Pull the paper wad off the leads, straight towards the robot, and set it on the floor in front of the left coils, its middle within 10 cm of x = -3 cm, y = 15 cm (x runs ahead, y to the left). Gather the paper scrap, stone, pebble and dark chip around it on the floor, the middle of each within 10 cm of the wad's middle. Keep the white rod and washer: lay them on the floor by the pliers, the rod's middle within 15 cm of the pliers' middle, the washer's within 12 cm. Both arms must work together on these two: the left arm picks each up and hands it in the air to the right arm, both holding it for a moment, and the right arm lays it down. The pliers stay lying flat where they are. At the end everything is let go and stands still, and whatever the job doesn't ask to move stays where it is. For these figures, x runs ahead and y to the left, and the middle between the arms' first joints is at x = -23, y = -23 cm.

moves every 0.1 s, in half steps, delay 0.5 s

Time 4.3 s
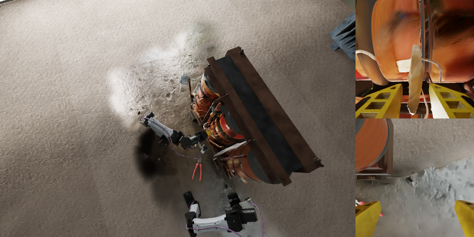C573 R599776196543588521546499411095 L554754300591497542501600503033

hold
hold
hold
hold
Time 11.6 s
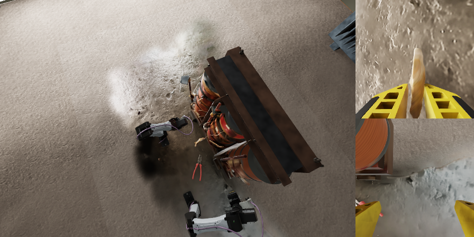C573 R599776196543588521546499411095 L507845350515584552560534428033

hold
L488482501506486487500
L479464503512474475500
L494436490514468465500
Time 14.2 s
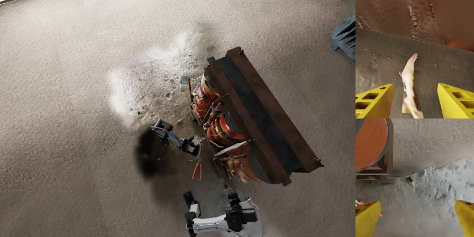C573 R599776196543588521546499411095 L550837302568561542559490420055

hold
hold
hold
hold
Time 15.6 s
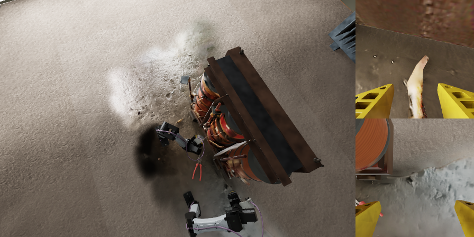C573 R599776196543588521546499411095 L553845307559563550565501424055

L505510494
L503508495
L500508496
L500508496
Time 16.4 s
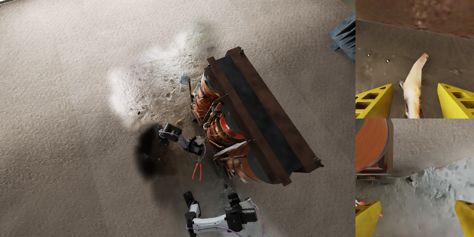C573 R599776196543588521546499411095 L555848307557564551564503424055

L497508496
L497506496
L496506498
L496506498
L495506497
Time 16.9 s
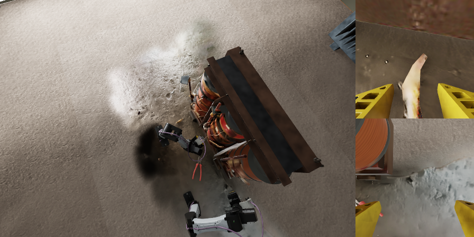C573 R599776196543588521546499411095 L555848307558563551564503423055

L496504498498500504460
L496502498498500504460
L496502500500500504462
L496502500500500504468
L496502500501500503468
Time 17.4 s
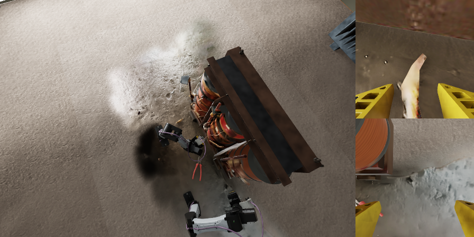C573 R599776196543588521546499411095 L555848306558563551564503423055

L496502500501500503468
L496502500
L496502500
L496502500
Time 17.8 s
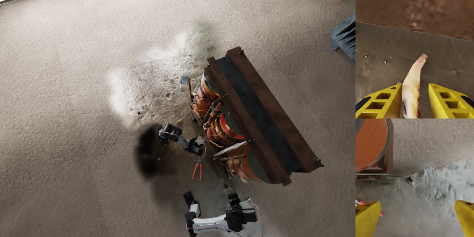C573 R599776196543588521546499411095 L555848306558563551563503423032

L496502500
L496502500
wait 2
L473488501502500510490
L446476501506500516490
L417460498500516529490
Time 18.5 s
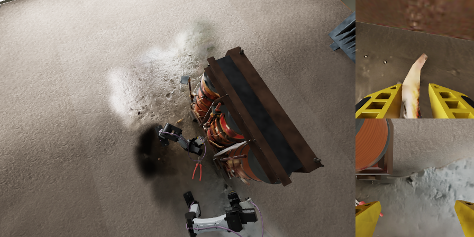C573 R599776196543588521546499411095 L555848306558564551564503423032

L402444492495534535490
L404438530484532524490
L411442562481526513490
L415458595483512499490
L422464605485500489490
L438460608491486472490
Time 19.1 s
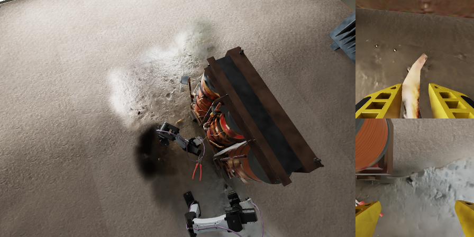C573 R599776196543588521546499411095 L547846306552571548560510420032

L453454615497472459490
L467484602503466475490
L477514586506464496490
L491536551507478519490
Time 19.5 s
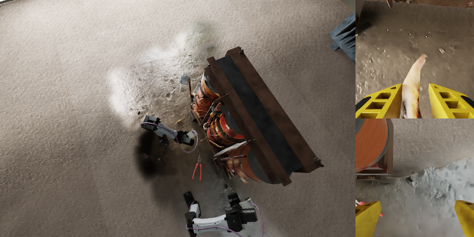C573 R599776196543588521546499411095 L532838316551579534554502416032

L501540531507488523490
L513522519507496514490
L522502519507496503490
L528486520510498494490
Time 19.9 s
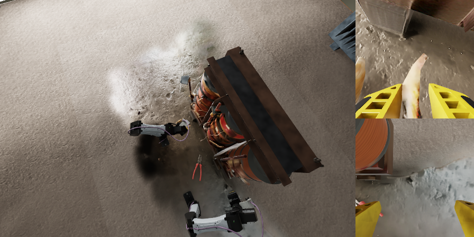C573 R599776196543588521546499411095 L521835334554575540568489428032

L526484519510498489490
L525484518510498487490
L525484518510498487490
L525484518510498487490
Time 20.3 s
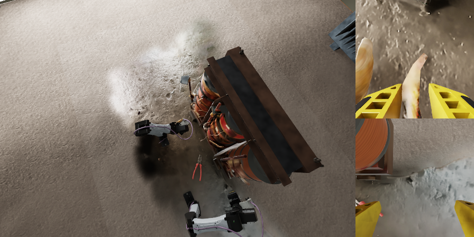C573 R599776196543588521546499411095 L516845337534585540573503432032

L525484518510498487490
L525484518509498486490
L525484518510498487490
L525484518510498487490
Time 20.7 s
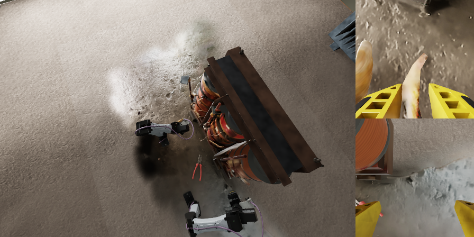C573 R599776196543588521546499411095 L517845337532586540573505432032

L525484518510498487490
L525484518510498487490
L525484518510498487490
L525484518510498487490
L525484518510498487522
L525482518509498486522
L525482518509498486520
L525478518509498485500
L524478516509500485500
L518482513510498489500
L507472508506498483500
L498466504502498477500
L482452505500496462500
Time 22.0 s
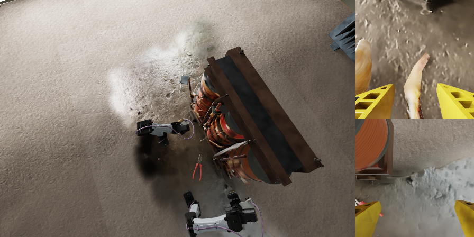C573 R599776196543588521546499411095 L517846338531586540573505432053

L467452509495492458500
L436468543495470469500
L417484574491448481500
L396508590482432505500
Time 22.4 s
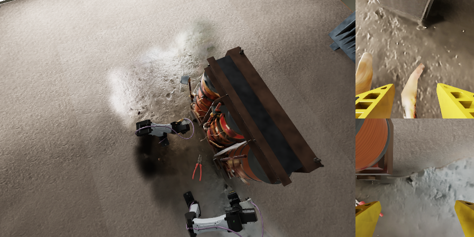C573 R599776196543588521546499411095 L520841339541580544574499433053

L387524586470430521500
L384522573460432523500
L391508568456432519500
L389500556456432508500
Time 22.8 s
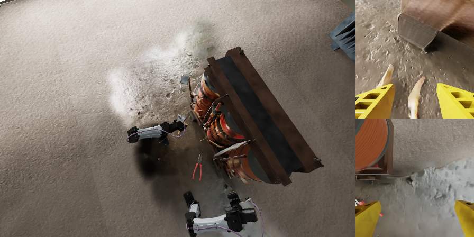C573 R599776196543588521546499411095 L514830346554566553580481443053

L387502548454432503500
L377504537454430494500
L372504528456428490500
L365504514460428481500
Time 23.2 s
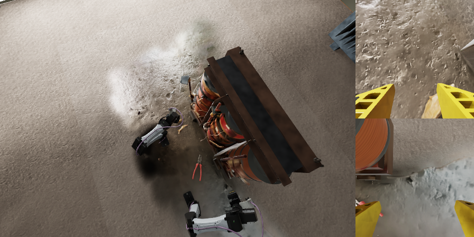C573 R599776196543588521546499411095 L493833364519577561598485488053

L363504504464428478500
L358506491468428474500
L362506484473430472500
L363508477481436471500
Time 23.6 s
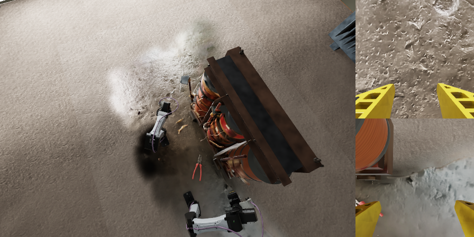C573 R599776196543588521546499411095 L469835375491589544593492536053

L366508475486440473500
L383506480491452481500
L402504487496464485500
L450502494497482488500
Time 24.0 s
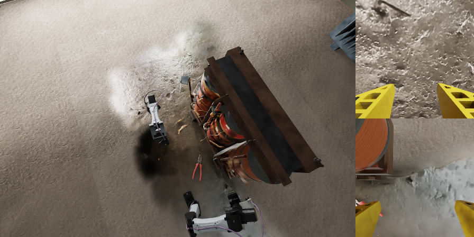C573 R599776196543588521546499411095 L441836378482596522566495575053

L486502498498492490500
L513502501498500490500
L517502501498502490500
L519502502498502490500
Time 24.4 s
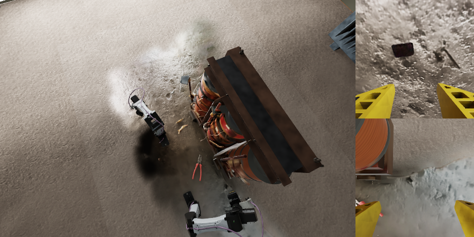C573 R599776196543588521546499411095 L412837373484598509532496595053

L517502501498502490500
L514502502498500490500
L508502502499500493500
L506502501
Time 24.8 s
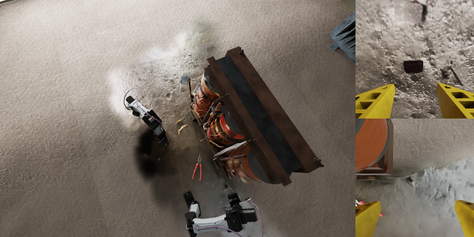C573 R599776196543588521546499411095 L408837373484598509528496596053

L504502500
hold
hold
hold
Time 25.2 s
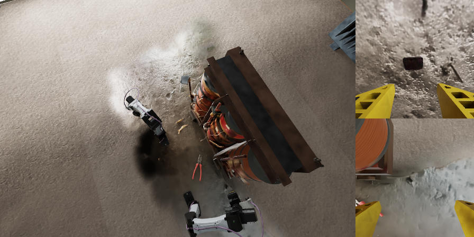C573 R599776196543588521546499411095 L409837372487599508528496596053

L488522503494502495500
L476542504487506490500
L474556503484506488500
L480554500486506487500
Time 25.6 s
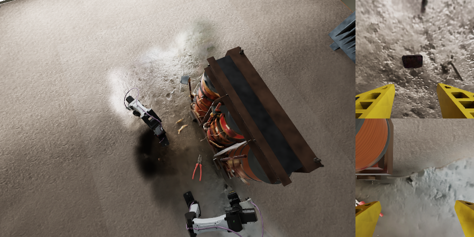C573 R599776196543588521546499411095 L410838372489599508528496596053

L487536494491504491500
L486520496
L490512498498500499500
L493510497498500499500
L493512497
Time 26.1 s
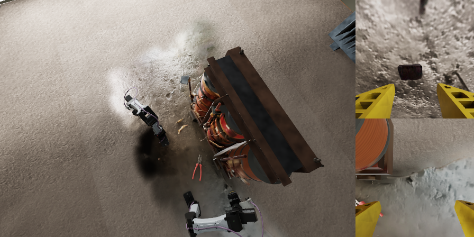C573 R599776196543588521546499411095 L408845374495600501530500595053

L493514497496500498500
L493510497
L493508497
L494504495
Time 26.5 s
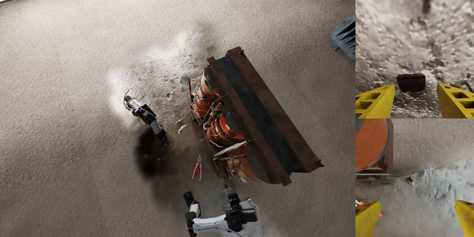C573 R599776196543588521546499411095 L407849374498600498531502595053

L495504496
L495504496
L495504496
L495504496
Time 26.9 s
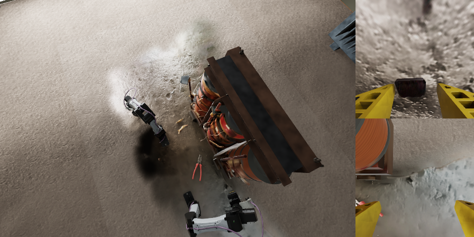C573 R599776196543588521546499411095 L407850374499600497532503595053

L495504496
L497504496
L497504496
L500504496
L500504496
L500504496
L500504496
L500504496
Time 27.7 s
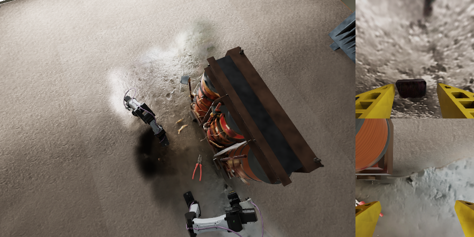C573 R599776196543588521546499411095 L406850374499600497532503595053

L502504496
L502502496
L502502496
L502504496498500499460
L502504496498500499460
L503504499500500500464
L504502500500500500467
L504502500500500500467
L503504499500500500467
L503502499
L504502500
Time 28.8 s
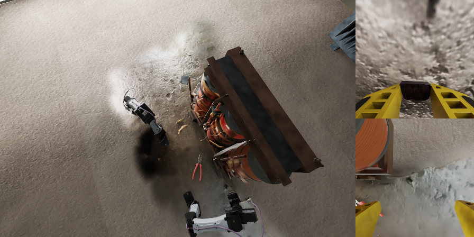C573 R599776196543588521546499411095 L406850374499600497531503595034

L503504499
L503504499
L503504499
L504504500
L503504499
L503504499
L503502499
L503502499
L503504499
L503504499
L503504499
L503504499
L503502499
L504474500506502505490
L507444499514506513490
L543414494521524521490
L571384494528544529490
L610396497528564529490
L640428498523576522490
L657466490515584516490
L659482482514586513490
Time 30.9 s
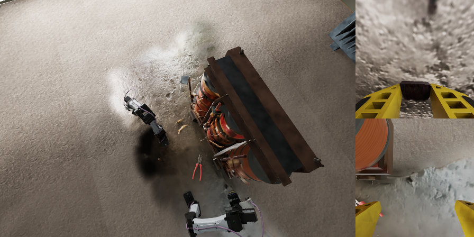C573 R599776196543588521546499411095 L407849373498600498532502595034

L646478485520586514490
L636474489524586514490
L626476491526586510490
L621480491523588508490
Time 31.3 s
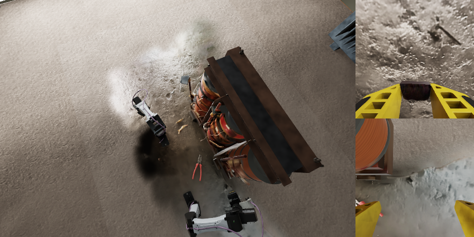C573 R599776196543588521546499411095 L426837371488598512560497580034

L620482490517588506490
L620482490514590504490
L621486493505586504490
L622488495500584504490
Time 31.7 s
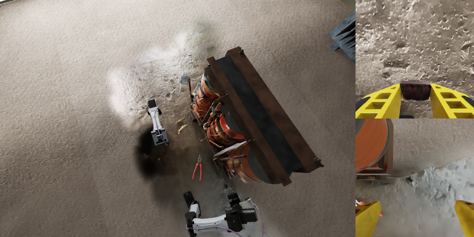C573 R599776196543588521546499411095 L453836367491596525590498543034

L602514499483564508490
L584530509473546511490
L554534517474524512490
L534532516480512510490
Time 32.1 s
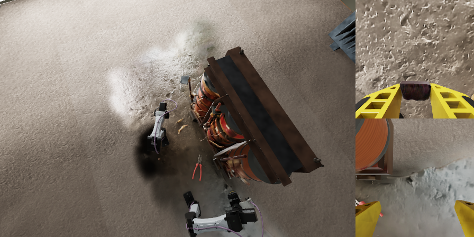C573 R599776196543588521546499411095 L474836365502595532600500494034

L523512517489506504490
L518504517495504502490
L518492517
L516490517504502495490
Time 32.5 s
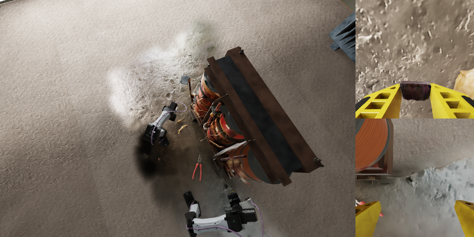C573 R599776196543588521546499411095 L489845360502599511592503460034

L516490517507502494490
L516490517508502493490
L516490517508502493490
L516490517508502493490
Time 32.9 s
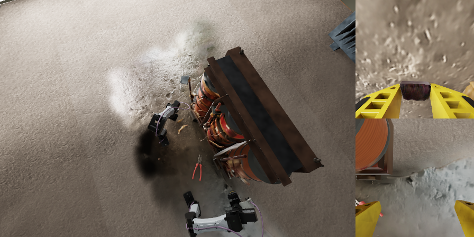C573 R599776196543588521546499411095 L490851360495600498590504457034

L518490517508502493490
L518490517508502493490
L518490517508502493490
L516490517508502493490
L516490517508502493490
L518490517508502493490
L518490517508502493490
L518490517508502493515
L516490517508502493515
L518490517508502493513
L520490514506502492500
L521490512506502492500
L520490514506500492500
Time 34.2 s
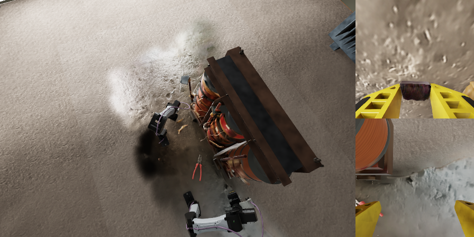C573 R599776196543588521546499411095 L490851360494600497590504457034

L519472516518500484500
L519452516532500480500
L523412535551496471500
L524378553565490464500
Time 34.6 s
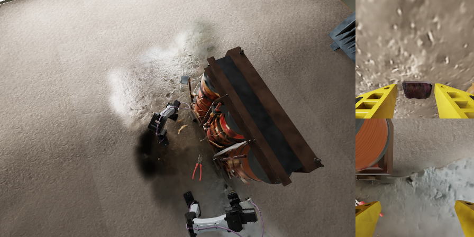C573 R599776196543588521546499411095 L490850360493600498590505457046

L532396597542484478500
L537428632517478492500
L545462672500476500500
L545482681499478502500
L545476682511480496500
L546466688519482493500
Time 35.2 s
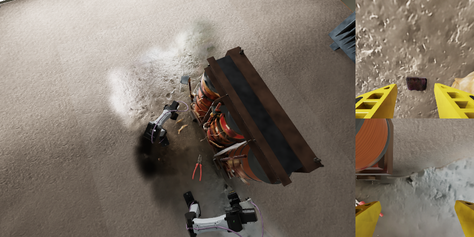C573 R599776196543588521546499411095 L492839365505598521591504459046

L545470685521482492500
L544474684524484491500
L543474682527484490500
L543472682529486489500
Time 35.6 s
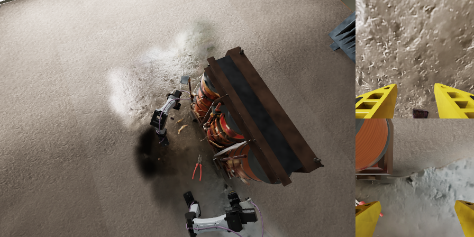C573 R599776196543588521546499411095 L497838389500598517595506468046

L543470677532486489500
L541470672533488487500
L535468642530492488500
L531468618527494489500
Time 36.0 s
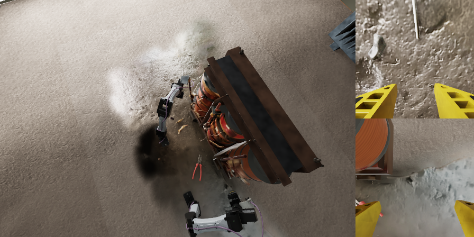C573 R599776196543588521546499411095 L504840418500597524597506476046

L520464571520496490500
L514460542515496492500
L509460519510496494500
L507458519510498494500
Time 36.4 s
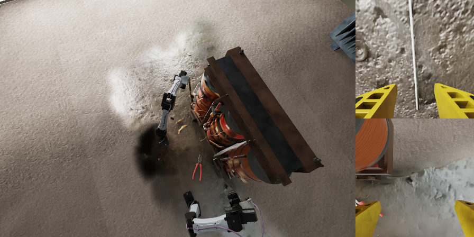C573 R599776196543588521546499411095 L510841446502593536598505482046

L508460517510498494500
L506462516509498495500
L507466514509498495500
L504472511506498496500
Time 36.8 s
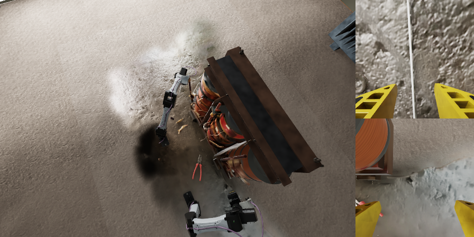C573 R599776196543588521546499411095 L512842455503591541598504483046

L503484504
L502488501
L502490501
L500490500
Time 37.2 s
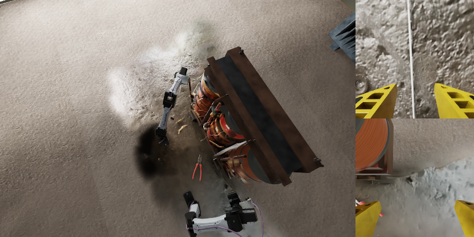C573 R599776196543588521546499411095 L513840456504590543599504484046

L500492500
L500492500
L500492500
L500492500
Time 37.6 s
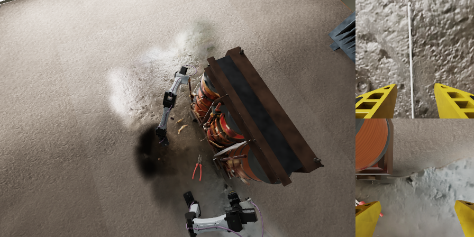C573 R599776196543588521546499411095 L513838457504589545599503485046

L500492500
L500492500
L500492500
L502492501
L502494501
L502494501
L496514514500500500477
L493534525497498501477
L491550529495498502487
L492580523489498504500
L492606498481500507500
L495604487480502506500
L498584486482502505500
L500572491487502505500
